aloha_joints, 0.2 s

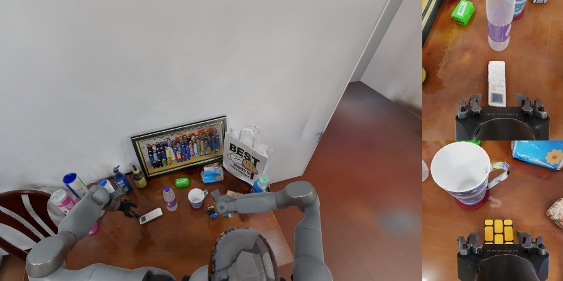R joints 16 77 -88 91 129 -19 45, 491 66 39, 35 20 -91, 49 -87 0, 70. L joints 120 9 -55 -80 -43 11 56, 439 484 123, 21 -35 -91, -87 -50 -1, 65. Camera -106 50 1297, 68 2 -73, 2 -100 -2
[2.092, 0.152, -0.956, -1.392, -0.754, 0.192, 0.975, 0.64, 0.285, 1.344, -1.533, 1.584, 2.256, -0.336, 0.794, 0.69]

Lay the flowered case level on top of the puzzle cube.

[2.092, 0.152, -0.956, -1.392, -0.754, 0.192, 0.975, 0.65, 0.306, 1.316, -1.500, 1.631, 2.272, -0.357, 0.829, 0.69]
